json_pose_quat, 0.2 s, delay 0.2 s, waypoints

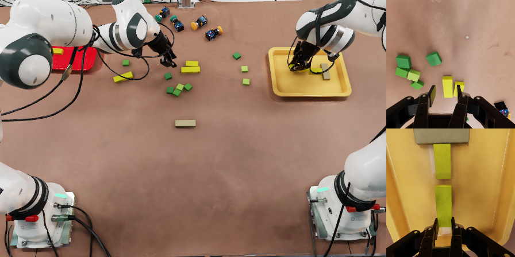R 547 -457 42, 1 22 -97, -100 5 1, 27. L 566 63 76, 1 -41 -91, 100 2 0, 44. Camera -179 -14 1016, 41 0 -91, -2 -100 -1
{"right": {"position": [0.547, -0.457, 0.042], "rotation": [0.079, -0.683, 0.721, 0.079], "gripper": 0.027}, "left": {"position": [0.566, 0.063, 0.076], "rotation": [0.150, 0.685, 0.698, -0.148], "gripper": 0.044}}

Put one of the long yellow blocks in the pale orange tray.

{"right": {"position": [0.546, -0.457, 0.045], "rotation": [0.081, -0.678, 0.727, 0.078], "gripper": 0.000}, "left": {"position": [0.564, 0.054, 0.082], "rotation": [0.156, 0.680, 0.700, -0.154]}}
